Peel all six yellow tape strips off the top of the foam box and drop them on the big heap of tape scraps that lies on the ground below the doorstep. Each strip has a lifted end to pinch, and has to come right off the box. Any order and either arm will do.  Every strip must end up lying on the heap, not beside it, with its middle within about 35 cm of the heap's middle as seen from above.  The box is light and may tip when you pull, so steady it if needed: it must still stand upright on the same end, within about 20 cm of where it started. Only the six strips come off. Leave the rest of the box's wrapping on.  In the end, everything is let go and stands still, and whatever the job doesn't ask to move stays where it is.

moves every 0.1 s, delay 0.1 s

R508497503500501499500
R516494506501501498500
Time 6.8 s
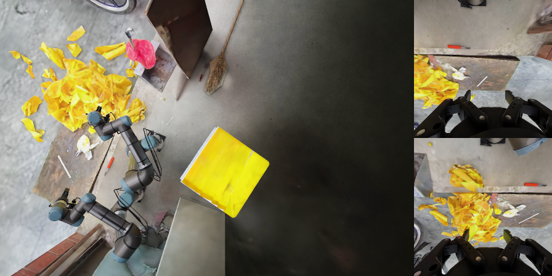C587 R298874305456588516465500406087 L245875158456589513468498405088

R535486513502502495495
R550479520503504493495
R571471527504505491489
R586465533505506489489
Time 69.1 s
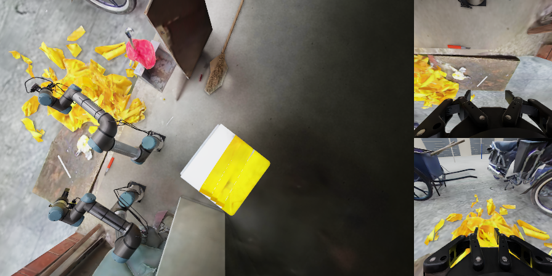C587 R199884361449572547570503572044 L245875158456589513468498405088

R625468491495518498500
R625468491495518498500
R625468491495518498500
R626468491495519498500
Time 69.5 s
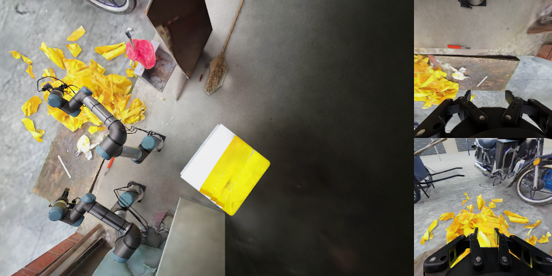C587 R229876360458575551580504560044 L245875158456589513468498405088

R625468491495519498500
R625468491495519499500
R625468491495518499500
R625468491495518499500
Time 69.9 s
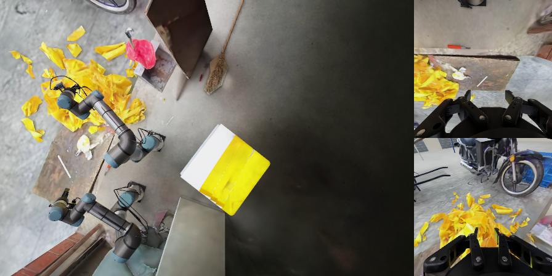C587 R259868358467578554588505547044 L245875158456589513468498405088

R625468490494518499500
R625469490494518498500
R625469489494518498500
R624469489495518498500
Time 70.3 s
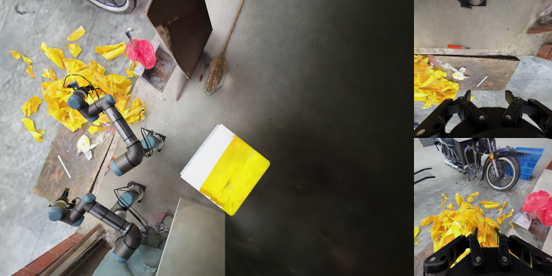C587 R289861357476581554594506533044 L245875158456589513468498405088

R624469489495518498500
R624469489495518498500
R623468489495518498500
R623467489495518499500
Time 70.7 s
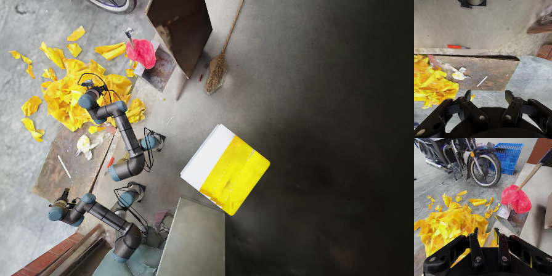C587 R319854355486584553598505518044 L245875158456589513468498405088

R623467488495518499500
R623467488495519499500
R622466485495519498500
R622465483496520498500
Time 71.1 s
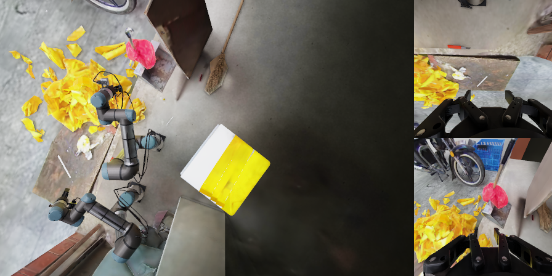C587 R349846354495586551600504503044 L245875158456589513468498405088

R620464478496521498500
R620463474497522498500
R617462467498524498500
R616461462498526497500
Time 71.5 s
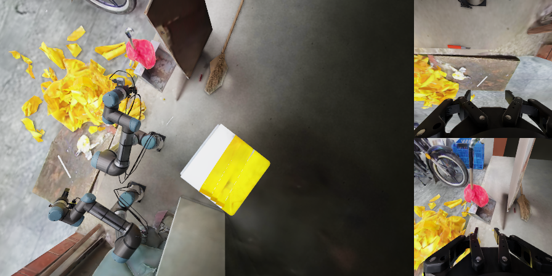C587 R379838350505588547599502485044 L245875158456589513468498405088

R613460455499529497500
R610459449500531497500
R607459443500533497500
R603458437501534496500
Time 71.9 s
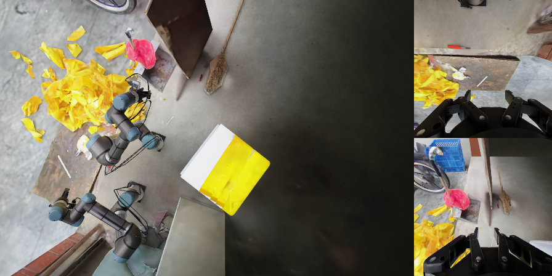C587 R407829340518588544593500463044 L245875158456589513468498405088

R599458430502535496500
R595457425502536496500
R591457419503537495500
R587457415504538495500
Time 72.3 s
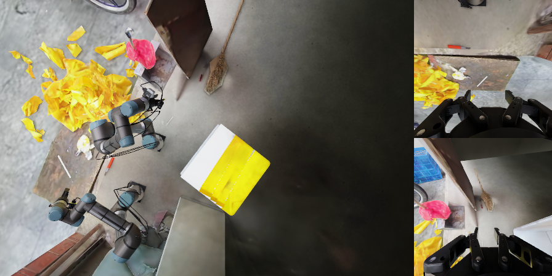C587 R431819325532587537578498438044 L245875158456589513468498405088

R582459409505539495500
R577461404505540495500
R571465398506540494500
R565468394507541494500
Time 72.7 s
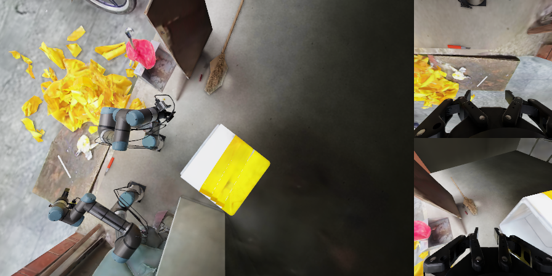C587 R452809304546584528554498416044 L245875158456589513468498405088

R557473388509540493500
R551477384510540493500
R542482380511539493500
R536486377511539493500
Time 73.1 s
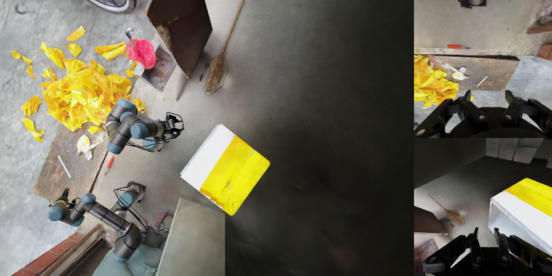C587 R468802278557580516523503403044 L245875158456589513468498405088

R526492375512537492500
R519496373513536492500
R511502372513534491500
R505506371514533491500
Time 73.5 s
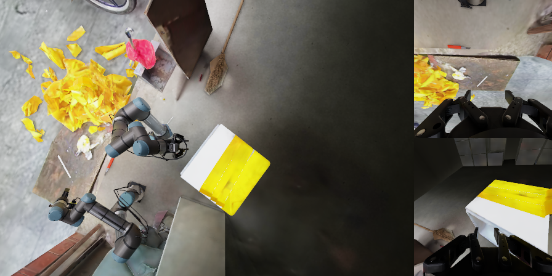C587 R475800253564576506496511401044 L245875158456589513468498405088

R500509372514531491500
R496511373514531491500
R494511383513528492500
R494511393512525492500
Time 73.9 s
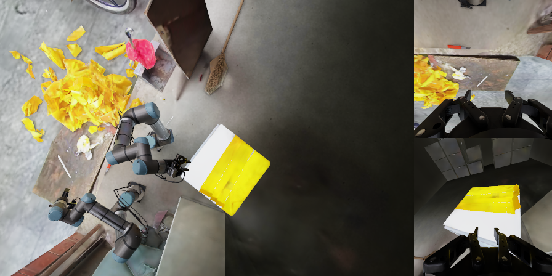C587 R477802218570571496468526409044 L245875158456589513468498405088

R494509415509520494500
R496507434507515495500
R497505457505510497500
R498503474503506498500
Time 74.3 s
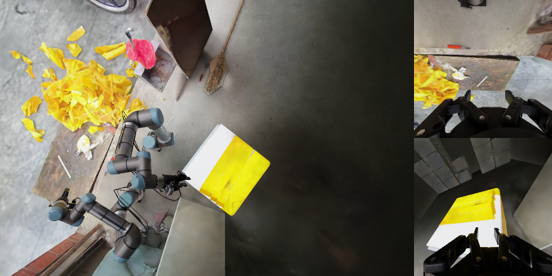C587 R476804196573568489455535418044 L245875158456589513468498405088

R499501486502503499500
R499500493
R499500497
hold
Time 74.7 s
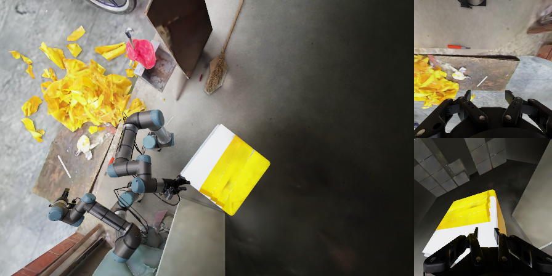C587 R476805192573567488452538421044 L245875158456589513468498405088

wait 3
R508502497
R515505494
R533514487
R549522480
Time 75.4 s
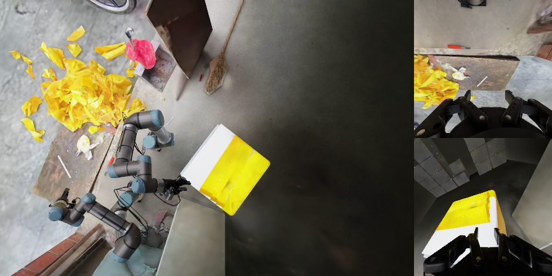C587 R477805191573567487452538421044 L245875158456589513468498405088

R557528478
R561531477
R558533481
R555535483
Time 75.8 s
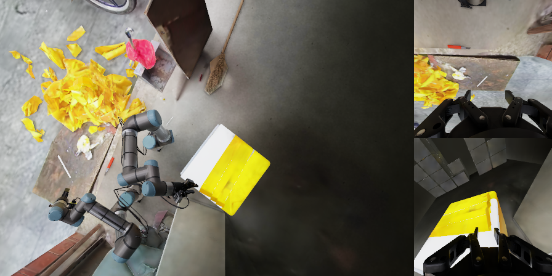C587 R489811186573567487452537421044 L245875158456589513468498405088

R547533488
R540530491
R528522494500501500460
R518515497500501500460
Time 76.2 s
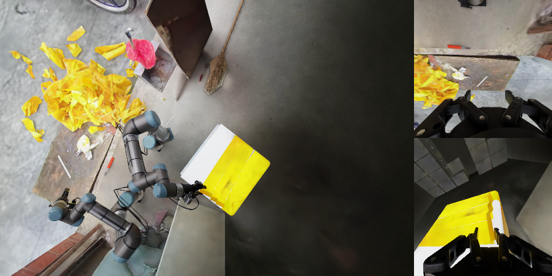C587 R501819182573567487452537421044 L245875158456589513468498405088

R510509498500501500460
R505505499
R502503500500500500469
R501502500500500500483
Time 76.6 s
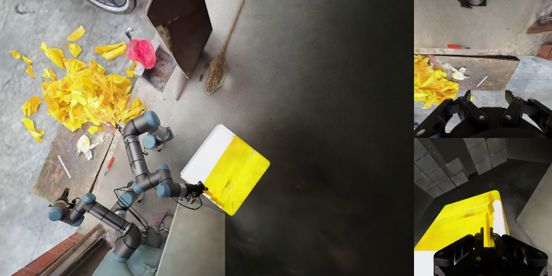C587 R504821182573567487451537421011 L245875158456589513468498405088

R501501500500500500495
R501501500500500500495
R501501500500500500495
R500501500
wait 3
R503496508499499499495
